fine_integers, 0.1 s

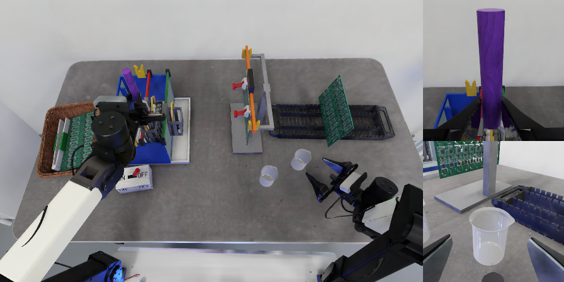R 334 -303 76, 74 65 -18, 66 -75 1, 74. L 401 224 338, 98 3 -20, 3 -100 0, 18. Camera -7 5 870, 47 4 -88, 4 -100 -2
33357,-30308,7621,-19811,-7570,-16595,7397,40139,22427,33821,-24171,-374,-19761,1785

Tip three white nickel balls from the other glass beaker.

33346,-30287,7610,-19815,-7564,-16590,7442,40152,22664,31015,-24073,-387,-19820,26
